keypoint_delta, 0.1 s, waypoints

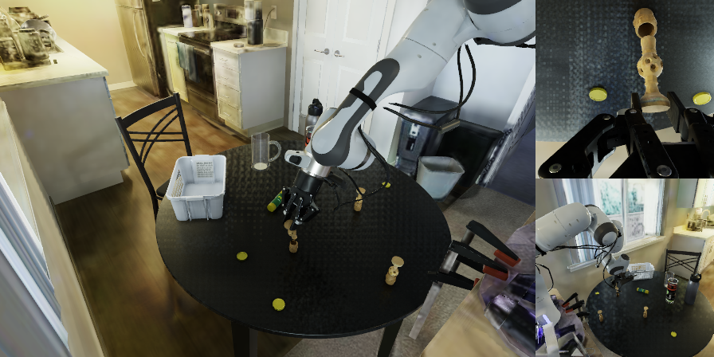R 68 598 671, -35 90 -26, 60 1 -80, 30. Camera 722, 0 55 84, 100 -1 0

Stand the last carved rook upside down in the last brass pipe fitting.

R501499502519500475482499523
